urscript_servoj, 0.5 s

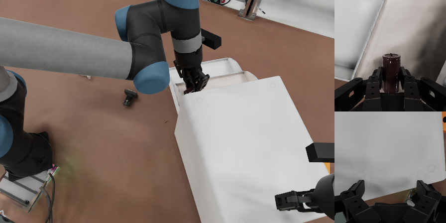R joints -203 -117 117 -88 -90 17, 141 -239 322, -3 -2 -100, 39 -92 1, 85. L joints -189 -76 103 -124 -108 -29, 379 80 204, -18 -27 -95, -43 -84 32, 28. Camera -1 -1 832, 39 18 -90, 41 -91 0
servoj([-3.5459, -2.0383, 2.0374, -1.5369, -1.5699, 0.2897]) # right
rq_move(0) # right
servoj([-3.3067, -1.3226, 1.7908, -2.1666, -1.8828, -0.5117]) # left
rq_move(171) # left

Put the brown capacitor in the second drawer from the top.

servoj([-3.3172, -1.3025, 1.8108, -2.2094, -1.8814, -0.5222]) # left
rq_move(117) # left
